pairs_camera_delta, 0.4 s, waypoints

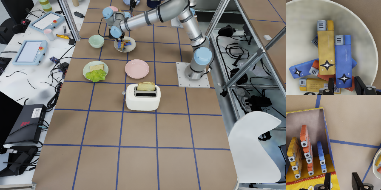R -106 -782 1372, -31 68 66, 25 73 -64, 34. L -211 -498 1356, 13 28 95, -99 3 12, 35. Camera 999, 5 -49 -87

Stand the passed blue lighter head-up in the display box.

R: position x=-5 y=+14 z=-7 rotation rx=-3.8 ry=+0.9 rz=+1.0 grip=+1 | L: position x=+1 y=-1 z=+0 rotation rx=+0.0 ry=-0.1 rz=+0.0 grip=-35
